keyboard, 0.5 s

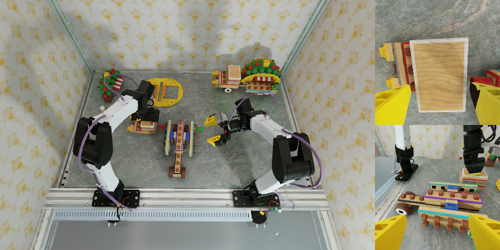R 96 786 410, -96 25 -12, -12 2 99, 74. L -189 861 523, 1 97 23, 100 1 -6, 71. Camera 954, 1 87 49, 100 -1 0

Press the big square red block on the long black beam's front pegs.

R> x1 L> d1 f11 w3
